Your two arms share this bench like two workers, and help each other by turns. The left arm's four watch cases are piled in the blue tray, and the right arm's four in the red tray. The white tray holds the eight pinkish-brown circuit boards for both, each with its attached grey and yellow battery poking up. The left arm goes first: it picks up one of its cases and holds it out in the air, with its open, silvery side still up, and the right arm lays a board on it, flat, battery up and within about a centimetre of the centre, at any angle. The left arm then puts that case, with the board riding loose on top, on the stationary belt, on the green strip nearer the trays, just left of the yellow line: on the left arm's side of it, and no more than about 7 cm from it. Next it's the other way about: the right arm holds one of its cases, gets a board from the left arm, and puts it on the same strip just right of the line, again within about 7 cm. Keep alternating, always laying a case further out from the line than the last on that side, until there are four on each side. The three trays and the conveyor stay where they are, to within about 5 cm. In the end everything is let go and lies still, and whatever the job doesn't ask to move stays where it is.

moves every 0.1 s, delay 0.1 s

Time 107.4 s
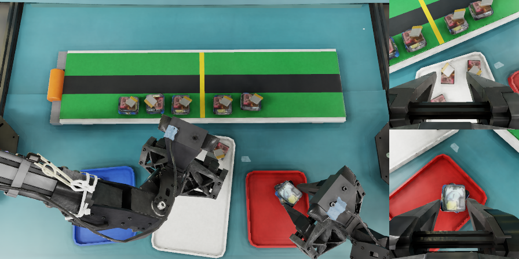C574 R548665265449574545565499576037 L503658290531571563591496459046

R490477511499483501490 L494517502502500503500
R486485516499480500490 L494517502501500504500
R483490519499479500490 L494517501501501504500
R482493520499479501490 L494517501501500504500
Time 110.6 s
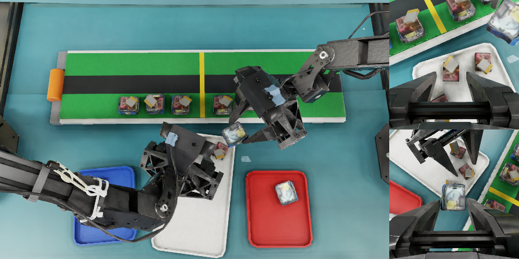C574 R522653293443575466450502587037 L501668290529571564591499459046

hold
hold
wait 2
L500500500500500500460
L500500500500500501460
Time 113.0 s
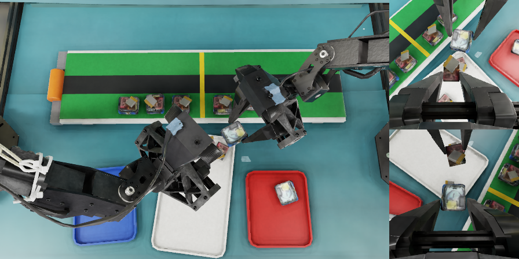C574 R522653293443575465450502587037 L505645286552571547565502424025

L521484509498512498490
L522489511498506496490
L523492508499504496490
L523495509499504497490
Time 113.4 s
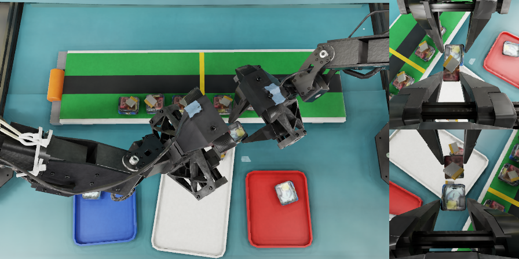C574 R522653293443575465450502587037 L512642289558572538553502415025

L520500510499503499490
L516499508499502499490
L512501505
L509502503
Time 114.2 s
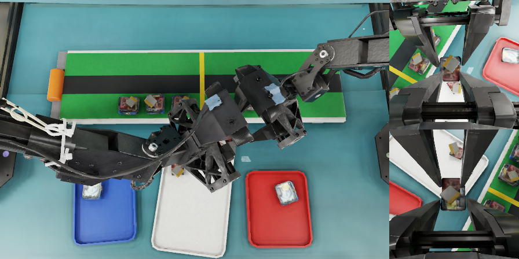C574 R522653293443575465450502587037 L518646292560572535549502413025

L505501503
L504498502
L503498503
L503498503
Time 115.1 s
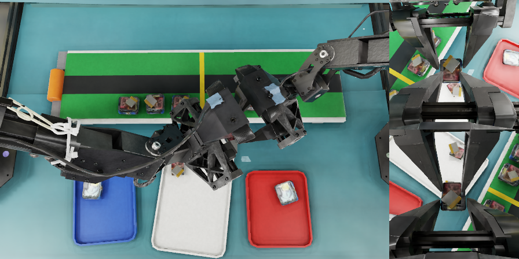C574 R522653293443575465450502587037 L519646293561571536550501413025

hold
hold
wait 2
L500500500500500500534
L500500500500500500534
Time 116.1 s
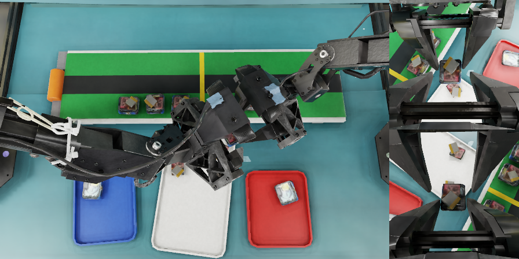C574 R522653293443575465450502587037 L519646293561571535550501413057

hold
L489493494
L478486488
L466485484500504499500
L461488482500508498500
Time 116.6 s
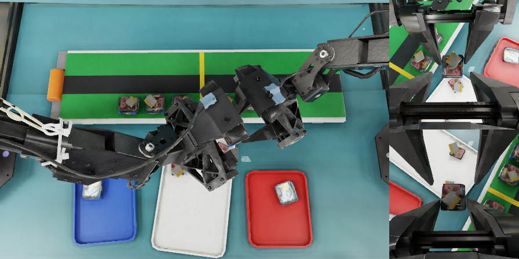C574 R522653293443575465450502587037 L515645291560571536551500414058

L459493483500510498500
L471497490501507499500
R506500504501503500490 L470500490501508500500
R511501508501506500490 L465504489501509500500
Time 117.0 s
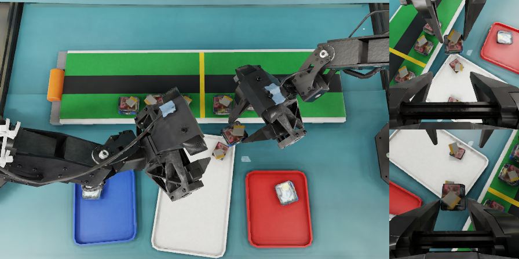C574 R522653293443575465450502587037 L504642287564570531544499410058

R517503511500508500490 L459505487501510500500
R514504509499506499490 L470505490501508500500
R518504510499508499490 L469506490501508500500
R523505513500510499490 L463508490501509500500
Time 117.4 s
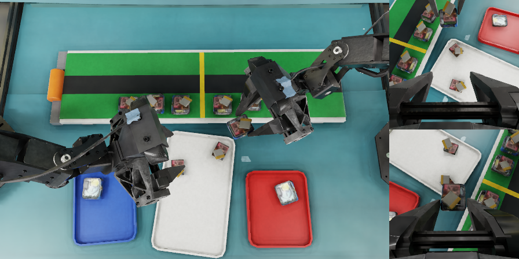C574 R525652296440574470456501590037 L494643284567569525536499407058

R526504515500512499490 L458508487501511500500
R520505511500509499490 L469507491501508501500
R521506511499509499490 L468509491501508501500
R524507512499510498490 L463510490501509501500
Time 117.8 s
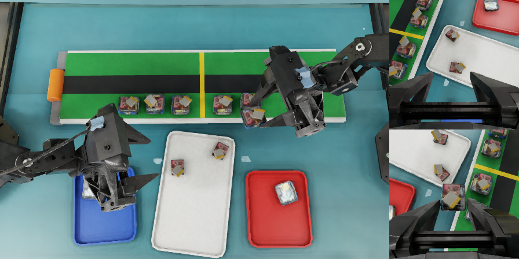C574 R531651301436574478467500594037 L483644281570569519527498404058

R528507516499512498490 L457511488501510500500
R520506511500509498490 L468510491502508501500
R521508510499509498490 L468510492502508501500
R523509511499510499490 L463512491502509501500
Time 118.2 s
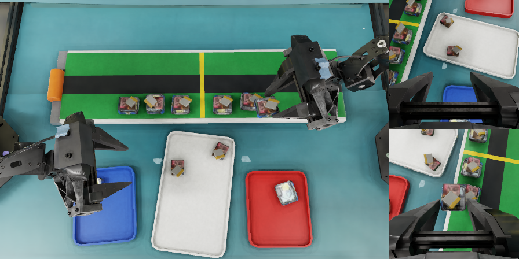C574 R538651306434573486478499598037 L471646278573567512518498402058

R527509516499512499490 L457513489502511500500
R521508511499509499490 L468511492502508501500
R514516507499507498490 L468513494502508501500
R509523503498506498490 L468514495501508500500
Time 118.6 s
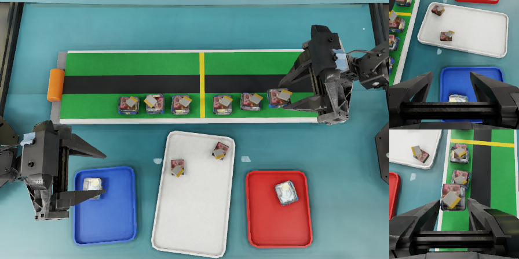C574 R544652311432573494490499599037 L461647275575566505509497400058

R508526501498506497490 L467514494501509500500
R507524500497506497490 L471513495502508500500
R507522499497505497490 L476513497502506500500
R506520498497503497490 L483516498503504502500
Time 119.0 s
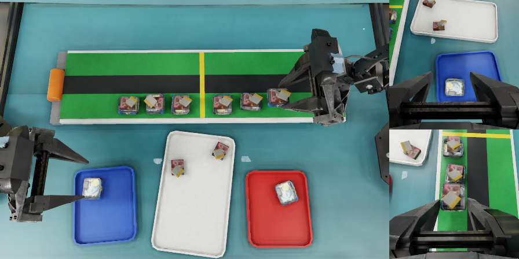C574 R545657313431572499496498600037 L451649272577563497500496400058

R505518496497502497490 L489518500504503504500
R505517496498501497490 L492518501504502504500
R505516495498500497490 L492519502504501505500
R505516494498500497490 L493518501504501504500
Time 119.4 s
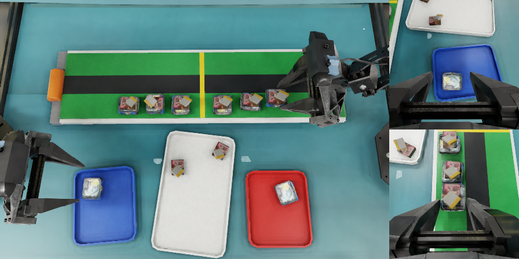C574 R545660314431572500499498600037 L449652271577564496498496400058

R504515493497500497490 L493517501504501504500
R504515493497499497490 L493517502504502504500
R505513492497499497490 L493514502504502504500
R504511492498498497490 L494511503504501503500
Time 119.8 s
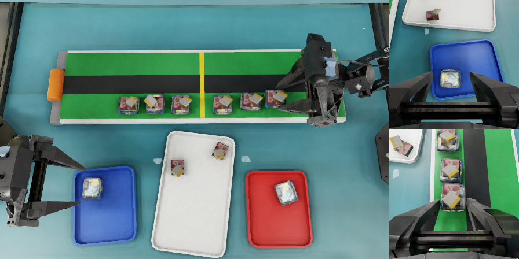C574 R545662314431572501500498600037 L449655270576565496498496400058

R505509492498499497490 L494509505503500503500
R505509492498498497490 L494509504503501503500
R504508492498498498490 L494509504503500503500
R505509492498499497490 L493509504503500503500
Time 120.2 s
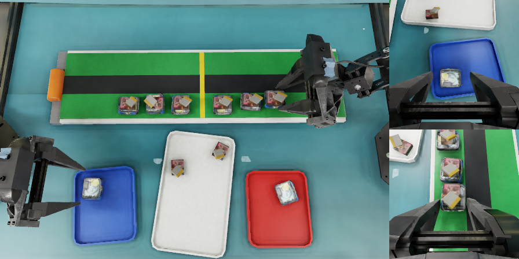C574 R545663314431573500499499600037 L448656270575566496497497400058

R503507494 L495506504
R502504496 L497503502
R502502499 L498502501
hold
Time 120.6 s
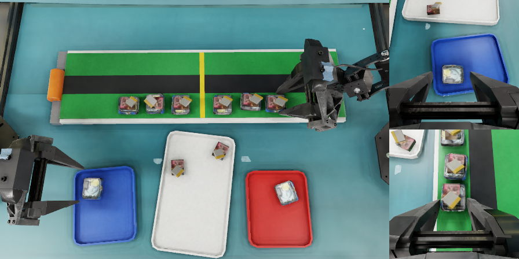C574 R545664312432574499498500600037 L447657271574567497497499400058

hold
hold
hold
hold
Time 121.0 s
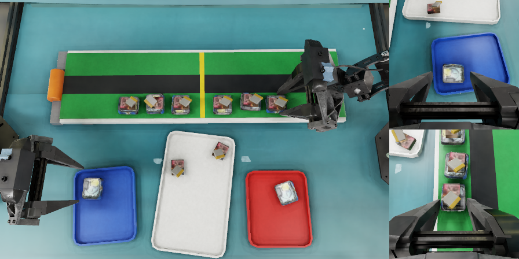C574 R546664312433574499498500600037 L447657271574567498498499400058

R500500500500500501518 L500502500500500501494
R500500500500500501518 L501503500500500501494
R506487500500500501515 L501504500
R512474501501500502500 L501504500500499502500
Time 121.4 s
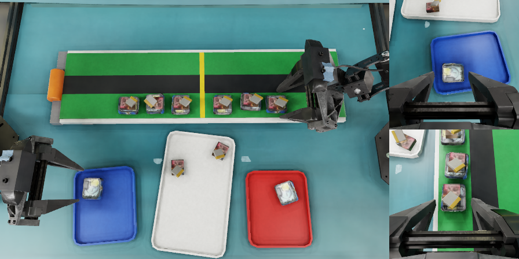C574 R546664312433574498499501600053 L447658271573568498496500400053

R507466498503506506500 L501504501500498502500
R500466494505512508500 L502503500499498502500
R486479486503516504500 L503503499499499502500
R476491482501518500500 L504503499499499502500
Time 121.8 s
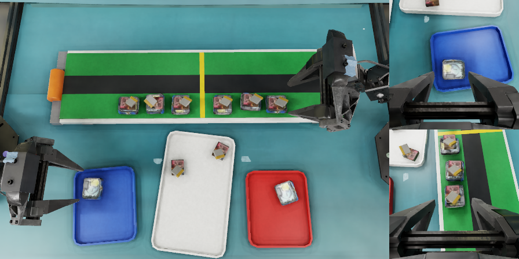C574 R547654311429570507509499600054 L446660271571571499497501400052

R470498481500519498500 L505502499498498502500
R467498483500520499500 L505502499498497502500
R465497485501521500500 L505502499498497502500
R463495485503521500500 L504503499499498502500
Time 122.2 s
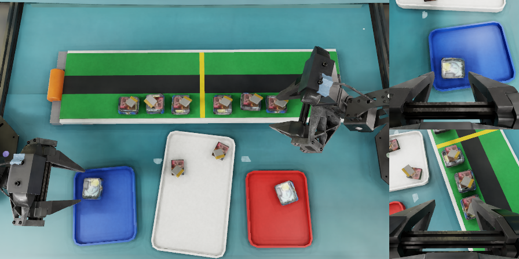C574 R540654304434572520531501595054 L446662271569573499497501400052

R464495485503522500500 L505503500499498502500
R465496483502522500500 L505502499
R465496483502522501500 L505501499
R466496483502522501500 L505501499
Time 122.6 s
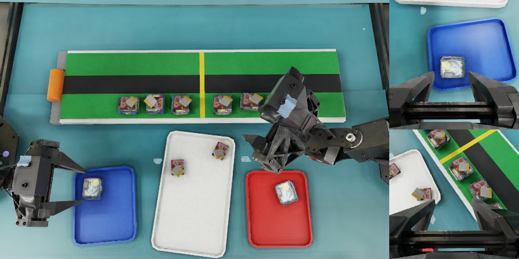C574 R527654298444573540557499582054 L446664271566575500497502400052

R465495482502522501500 L505501499
R465495481502522502500 L506501499
R466495481502522502500 L506501500
R466494480502522502500 L505501500
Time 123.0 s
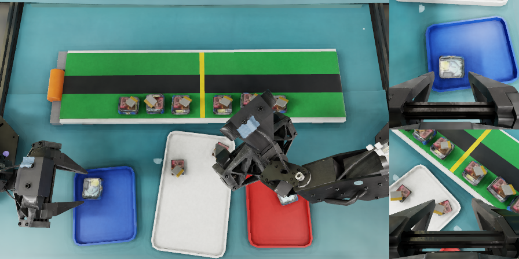C574 R517655294455572553575498566054 L446665270566575499498501400052

R466493482502522502500 L505500500
R466493481502522503500 L505500500
R466492481502521503500 L505499500
R467491480501520503500 L505499500
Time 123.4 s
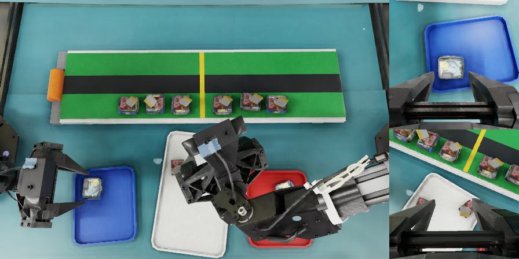C574 R505656287474570566592497540054 L447667270566575499497502400052

R476490486501514503500 L505499500498498499500
R480492488501512503500 L504499500498498499500
R480492488501512503500 L505498501499498498500
R480492488501511503500 L505498500
